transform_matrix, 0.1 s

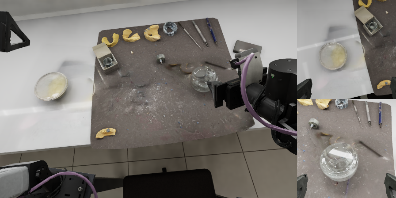R 334 -146 122, 73 39 -56, 46 -89 -2, 90. L 273 358 300, 46 0 -89, 1 -100 0, 90. Camera 58 4 556, 40 12 -91, 14 -99 -7
right matrix: 0.502 0.458 0.734 0.334 0.238 -0.889 0.392 -0.146 0.831 -0.022 -0.555 0.122; gripper: 0.090
left matrix: 0.889 0.007 0.457 0.273 0.005 -1.000 0.005 0.358 0.457 -0.002 -0.889 0.300; gripper: 0.090

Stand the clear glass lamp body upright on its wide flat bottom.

right matrix: 0.425 0.482 0.766 0.345 0.226 -0.876 0.426 -0.129 0.876 -0.008 -0.481 0.116
